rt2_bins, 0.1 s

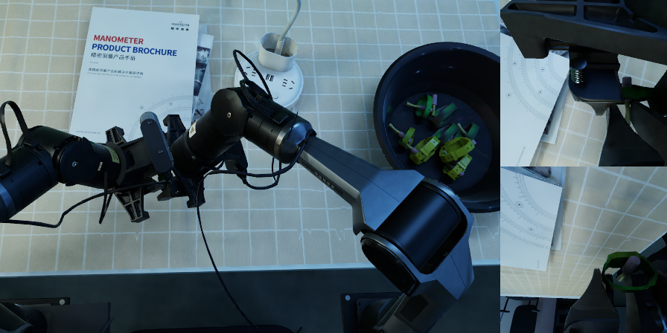R 222 74 115, -18 52 -83, -96 -30 2, 51. L 220 90 115, 13 -40 -90, -94 -33 1, 19. Camera 5 -1 851, 31 -8 -95, -1 -100 9

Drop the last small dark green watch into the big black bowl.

0 128 128 128 128 128 128 150 124 141 130 128 128 128 207
